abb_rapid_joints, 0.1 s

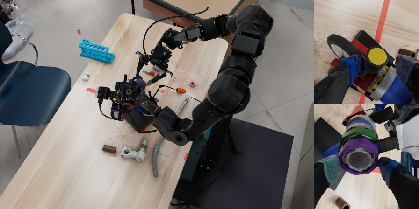R joints 39 33 -52 92 2 45 -19, 335 17 210, 34 67 -66, 83 12 55, 45. L joints -30 -15 14 80 -43 28 71, 398 111 175, 46 -31 -83, 21 -87 44, 41. Camera -20 739 1240, 21 -52 -83, -93 -38 0
T_ROB_R: MoveAbsJ [38.7,32.8,-52.4,92.2,1.5,44.5,-19.3], vmax, fine, tool0;
T_ROB_R: g_MoveTo 44.8;
T_ROB_L: MoveAbsJ [-30.0,-15.2,14.1,79.8,-43.3,27.9,70.8], vmax, fine, tool0;
T_ROB_L: g_MoveTo 41.1;

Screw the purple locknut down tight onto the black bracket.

T_ROB_R: g_MoveTo 0.0;
T_ROB_L: MoveAbsJ [-29.7,-15.3,14.4,79.9,-42.4,28.1,70.6], vmax, fine, tool0;
T_ROB_L: g_MoveTo 41.8;
